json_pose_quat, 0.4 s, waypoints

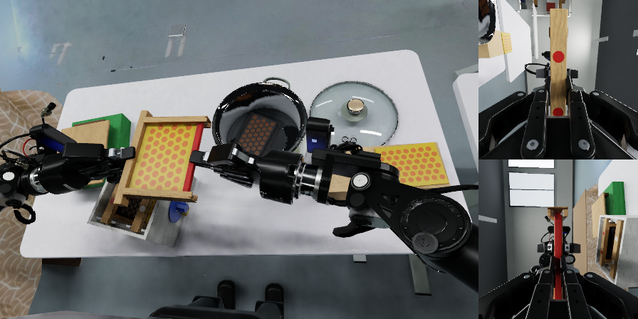R 334 -38 326, 21 98 -6, 0 -6 -100, 9. L 338 89 318, 22 -97 8, 0 8 100, 20. Camera 166 -195 726, 38 20 -90, 10 -98 -18
{"right": {"position": [0.334, -0.038, 0.326], "rotation": [0.681, -0.725, 0.070, -0.076], "gripper": 0.009}, "left": {"position": [0.338, 0.089, 0.318], "rotation": [0.731, 0.674, 0.081, 0.072], "gripper": 0.020}}

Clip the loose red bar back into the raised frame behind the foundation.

{"right": {"position": [0.334, -0.037, 0.326], "rotation": [0.682, -0.724, 0.068, -0.078], "gripper": 0.026}, "left": {"gripper": 0.000}}
